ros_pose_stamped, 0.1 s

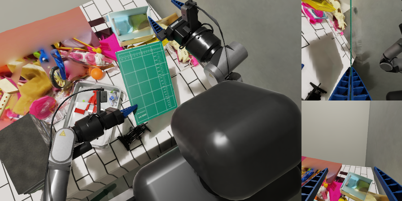R 502 -176 409, 97 21 -9, 21 -98 -1, 101. L 306 53 202, 8 -95 -31, -49 -31 81, 2. Camera 97 95 1004, 24 -13 -96, -49 -87 0
right_pose: {position: {x: 0.5019, y: -0.1763, z: 0.4090}, orientation: {x: -0.734, y: -0.075, z: -0.671, w: 0.072}}
right_gripper: {position: 0.1010}
left_pose: {position: {x: 0.3056, y: 0.0532, z: 0.2024}, orientation: {x: 0.789, y: -0.182, z: 0.182, w: 0.558}}
left_gripper: {position: 0.0020}

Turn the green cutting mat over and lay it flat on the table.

right_pose: {position: {x: 0.5018, y: -0.1762, z: 0.4089}, orientation: {x: -0.734, y: -0.074, z: -0.671, w: 0.072}}
left_pose: {position: {x: 0.3079, y: 0.0557, z: 0.2043}, orientation: {x: 0.787, y: -0.188, z: 0.186, w: 0.558}}
left_gripper: {position: 0.0000}
